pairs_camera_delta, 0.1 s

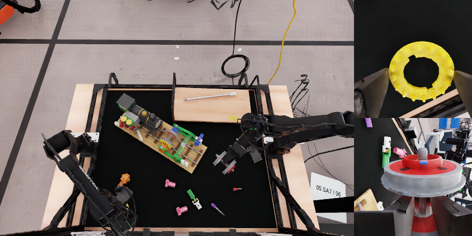R 197 173 845, -65 75 14, -32 -10 -94, 16. L -241 391 916, 0 41 91, 81 53 -25, 64. Camera 1043, -1 -41 -91

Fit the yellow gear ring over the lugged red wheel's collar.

R: position x=-5 y=-6 z=+4 rotation rx=-0.9 ry=+4.2 rz=+9.4 grip=-16 | L: position x=+0 y=+0 z=+0 grip=-11
